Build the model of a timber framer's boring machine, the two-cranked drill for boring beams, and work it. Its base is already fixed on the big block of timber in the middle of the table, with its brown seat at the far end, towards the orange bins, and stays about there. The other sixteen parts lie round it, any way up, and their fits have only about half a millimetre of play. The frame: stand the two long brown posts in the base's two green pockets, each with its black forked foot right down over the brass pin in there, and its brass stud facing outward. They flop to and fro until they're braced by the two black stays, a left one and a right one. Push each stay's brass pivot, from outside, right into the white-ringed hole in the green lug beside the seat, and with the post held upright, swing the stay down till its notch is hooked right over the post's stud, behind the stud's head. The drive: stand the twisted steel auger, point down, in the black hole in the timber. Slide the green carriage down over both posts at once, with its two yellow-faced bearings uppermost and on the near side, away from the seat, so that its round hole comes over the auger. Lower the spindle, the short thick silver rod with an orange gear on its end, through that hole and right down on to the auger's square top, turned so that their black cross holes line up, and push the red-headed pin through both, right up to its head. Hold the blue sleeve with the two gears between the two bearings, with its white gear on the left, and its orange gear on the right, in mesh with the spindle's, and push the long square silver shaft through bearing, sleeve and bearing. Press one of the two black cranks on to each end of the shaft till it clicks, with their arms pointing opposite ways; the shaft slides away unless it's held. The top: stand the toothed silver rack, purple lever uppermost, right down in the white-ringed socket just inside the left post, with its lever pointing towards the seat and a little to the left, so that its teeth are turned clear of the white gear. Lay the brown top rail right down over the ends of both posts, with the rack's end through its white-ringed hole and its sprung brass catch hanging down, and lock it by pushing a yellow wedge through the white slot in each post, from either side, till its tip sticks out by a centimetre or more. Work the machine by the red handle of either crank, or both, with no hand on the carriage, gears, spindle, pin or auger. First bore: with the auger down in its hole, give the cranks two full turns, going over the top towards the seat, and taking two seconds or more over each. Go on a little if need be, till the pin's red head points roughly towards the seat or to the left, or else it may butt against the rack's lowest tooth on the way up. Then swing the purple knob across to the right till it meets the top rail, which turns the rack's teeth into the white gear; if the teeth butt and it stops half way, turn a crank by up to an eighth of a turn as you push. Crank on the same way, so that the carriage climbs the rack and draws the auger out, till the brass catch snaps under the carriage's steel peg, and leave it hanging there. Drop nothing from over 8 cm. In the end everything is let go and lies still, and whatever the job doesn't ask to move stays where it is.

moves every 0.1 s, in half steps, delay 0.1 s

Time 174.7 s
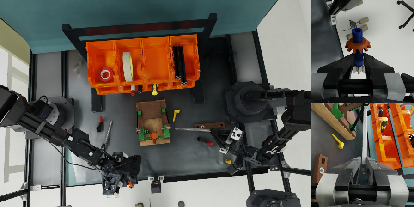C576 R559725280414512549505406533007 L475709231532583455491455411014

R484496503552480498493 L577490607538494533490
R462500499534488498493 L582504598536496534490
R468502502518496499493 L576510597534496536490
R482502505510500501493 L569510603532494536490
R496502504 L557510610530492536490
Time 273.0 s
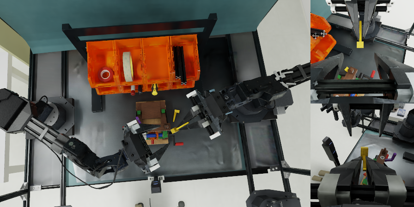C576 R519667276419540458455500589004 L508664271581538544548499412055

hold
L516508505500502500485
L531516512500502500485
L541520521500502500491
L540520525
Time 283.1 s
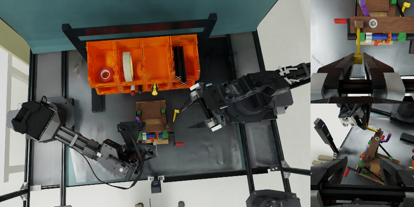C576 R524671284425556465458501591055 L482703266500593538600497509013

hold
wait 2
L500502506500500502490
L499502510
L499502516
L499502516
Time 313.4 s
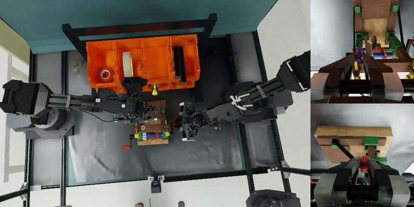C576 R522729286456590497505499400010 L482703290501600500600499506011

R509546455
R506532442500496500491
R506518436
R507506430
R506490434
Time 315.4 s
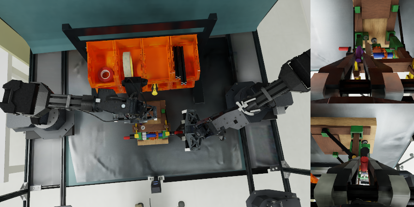C576 R523716276457590497506499400010 L482703290501600500600499506011

R506504502
R506504504
R506504504
R506502502
R504500502
R504500502
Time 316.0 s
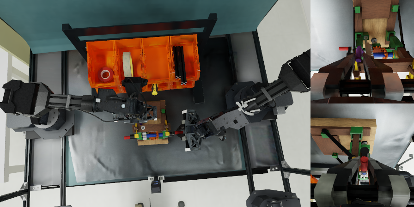C576 R523717276457590496506499400010 L482703290501600500600499506011

hold
hold
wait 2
L506500502
L512498503
L516500505
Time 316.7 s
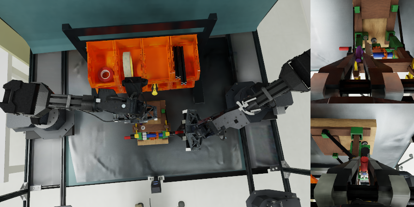C576 R524717277457590496506499400010 L482703290501600500600499506011

L512500505
L512498505
L516500505
L518500503
L512498501
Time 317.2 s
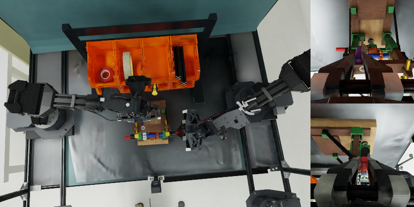C576 R524717277457590496506499400010 L485703291501600500600499506011

L512500501
L514500501
L518500499
L512500499
L512500499
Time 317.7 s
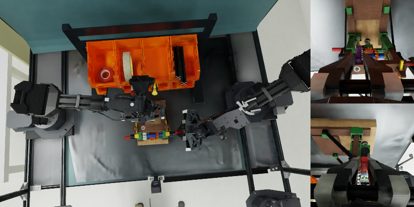C576 R524717277457590496506499400010 L489703291501600500600499506011

L514500499
L516498495
L512500497
L510498495
L513498491
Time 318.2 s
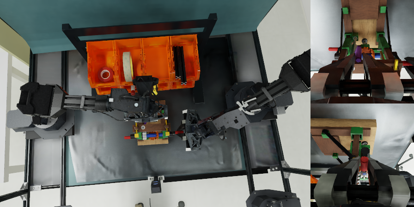C576 R524717277457590496506499400010 L491703291501600500600499506011

L515500491
L511500491
L511498489
L511498487
L511498485
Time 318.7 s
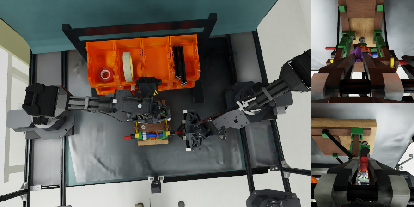C576 R524717277457590496506499400010 L494703290501600500600499506011

L509498487
L507500484
L509498483
L509498483
L507498482
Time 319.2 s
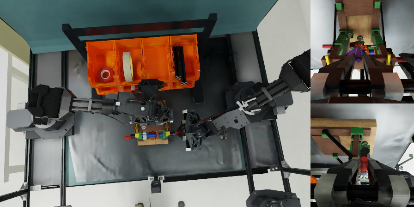C576 R524717277457590496506499400010 L496703288501600500600499506011

L505498482
L505498482
L505498478
L503498482
L501500484
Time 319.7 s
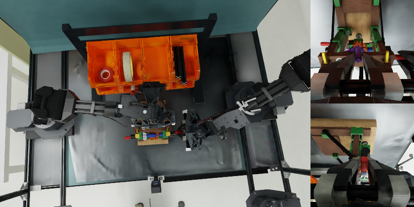C576 R524717277457590496506499400010 L497703286500600501600500507011

L501498484
L501498484
L500500500500500500500
L500500500
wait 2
R499494516
R498490530498502502491
R497494540
R495500538
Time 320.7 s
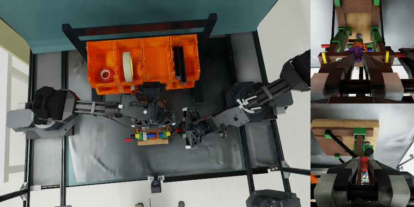C576 R524717280458591496506499400010 L497703286500600501600500507011

R496512536
R496520532502500500491
R496528524
R497534518
R500538504
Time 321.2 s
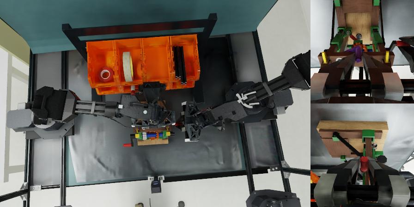C576 R523720285457590496506499400010 L497703286500600501600500507011

R501540490
R502536476
R502532466
R499518454498496500491
R496506444498494502491
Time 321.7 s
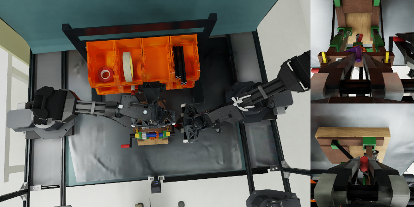C576 R523727284457590498504500400010 L497703286500600501600500507011

R496494438498494502491
R498488434
R500476436
R500468438
R497476458
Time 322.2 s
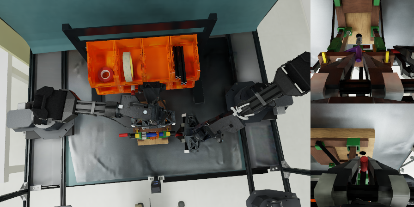C576 R524726274458591497505499400010 L497703286500600501600500507011

R495484478
R494498506
R494506526500502502491
R494508532
R496506534
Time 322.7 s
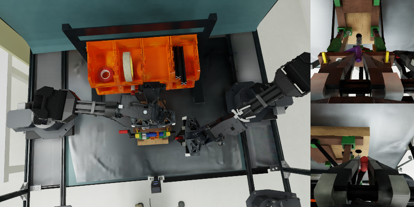C576 R524726273458591496506499400010 L497703286500600501600500507011

R497506520
R497506508500498500491
hold
hold
hold
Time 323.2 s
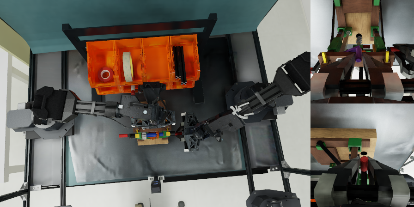C576 R524728276458591497506499400010 L497703286500600501600500507011

hold
hold
R500500502500500500514 L500500500500500500514
R500500500500500500514 L500500500500500500514
R500500500500500500511 L500498502500500500508
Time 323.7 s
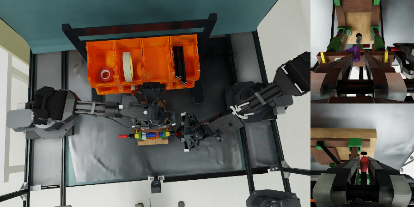C576 R524728276458591496506499400016 L497704285500600501600500507019

L500498506
L500498506
L500498506
L499496508
R507472492498500502500 L504490504
R511444487498498506500 L510482503500500502500
R517430487498498506500 L508468501
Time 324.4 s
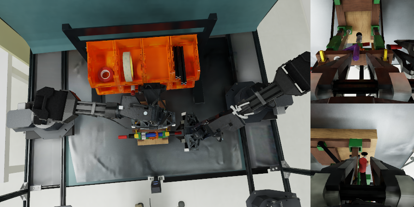C576 R524727276458591497505499400022 L498703285499600501600501506023

R519432485496496506500 L504458500
R521436491496498504500 L488458495
R520438493 L472462492500500496500
R520438493 L449472491
R520438493 L425474489500502494500
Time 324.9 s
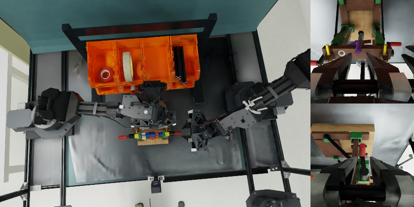C576 R529715276457590496505498400022 L496698285497600501600503507023

R514466499500498502500 L425480489
R508492505502500498500 L430486491
R502504502 L456492499
L479494509
L491496507
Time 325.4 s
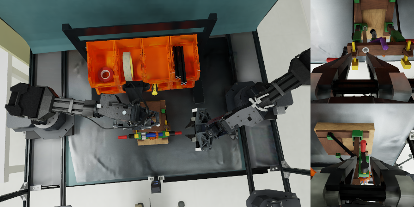C576 R532711277458591497506499400022 L484695283499600501600501506023

L496496506
L496494504
L494492504
L496492504
L496492504
L496494502
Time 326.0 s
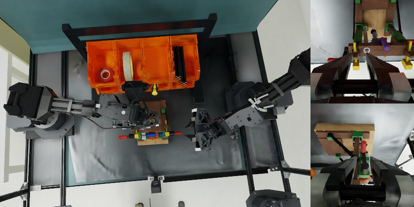C576 R532711277458591497506499400022 L483695284499600501600500506023

L498496502
hold
hold
hold
hold
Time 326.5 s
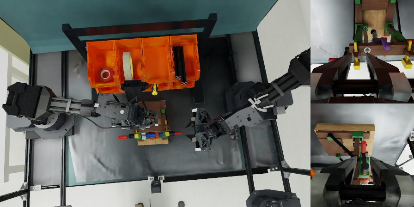C576 R532711277458591497506499400022 L483695284500600501600500506023

hold
hold
hold
hold
hold
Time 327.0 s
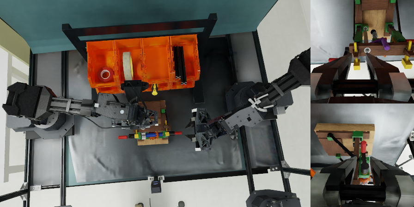C576 R532711277458591497506499400022 L483695284500600501600500506023

hold
hold
hold
hold
hold
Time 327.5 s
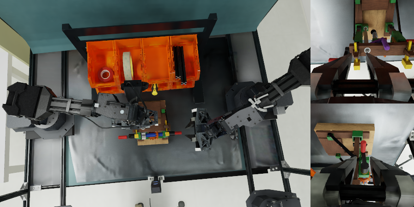C576 R532711277458591497506499400022 L483695284500600501600500506023

done
